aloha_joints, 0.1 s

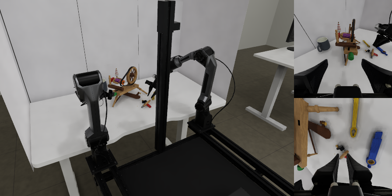R joints 25 89 -50 24 34 44, 293 -123 65, 25 37 -90, -55 -71 -44, 20. L joints -3 78 -31 76 -41 -49, 328 165 140, 65 -64 -41, -71 -71 -1, 100. Camera -711 420 705, 77 -40 -50, -46 -89 0
[-0.050, 1.355, -0.541, 1.327, -0.720, -0.853, 1.00, 0.436, 1.559, -0.877, 0.413, 0.598, 0.763, 0.20]

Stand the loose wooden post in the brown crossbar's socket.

[-0.050, 1.355, -0.541, 1.327, -0.720, -0.853, 1.00, 0.352, 1.591, -0.895, 0.605, 0.736, 0.927, 0.20]
